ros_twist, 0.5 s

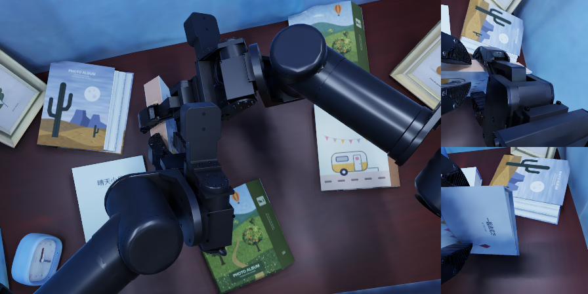R 387 103 96, 2 55 -83, -6 -83 -55, 66. L 342 96 151, 61 19 -77, -8 -95 -30, 24. Camera 166 45 950, 18 -4 -98, -24 -97 0

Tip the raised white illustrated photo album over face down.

right_twist: {linear: {x: 0.000, y: -0.004, z: -0.001}, angular: {x: 0.02, y: 0.01, z: 0.00}}
right_gripper: {position: 0.059}
left_twist: {linear: {x: -0.038, y: -0.009, z: 0.044}, angular: {x: 0.13, y: -0.02, z: 0.00}}
left_gripper: {position: 0.055}
